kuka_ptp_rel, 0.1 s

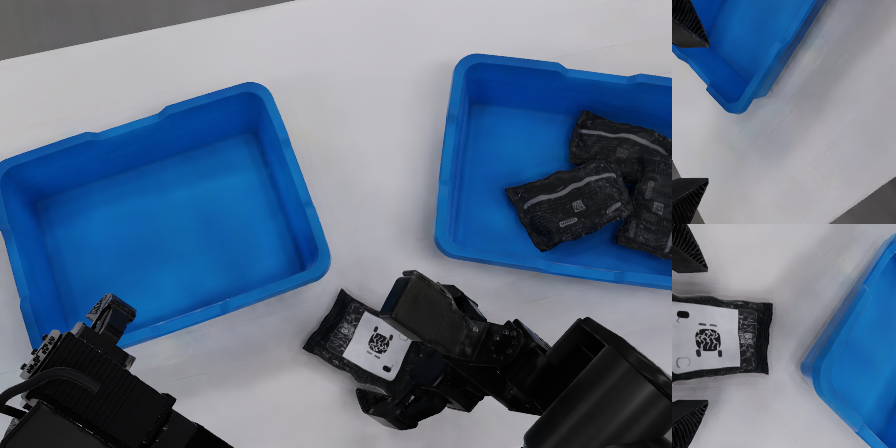R joints -8 -19 32 -104 2 58 28, 415 -50 23, 35 45 -82, 75 -66 -4, 104. L joints -60 55 -87 -117 -51 24 -87, 436 254 162, 28 31 -91, -72 70 2, 104. Camera 233 41 1067, 30 -7 -95, -22 -97 0

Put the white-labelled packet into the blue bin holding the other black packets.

R: PTP_REL {A1 -0.16, A2 0.10, A3 0.08, A4 0.58, A5 0.04, A6 -0.39, A7 -0.02}
R: GRIP(99.4)
L: GRIP(104.2)
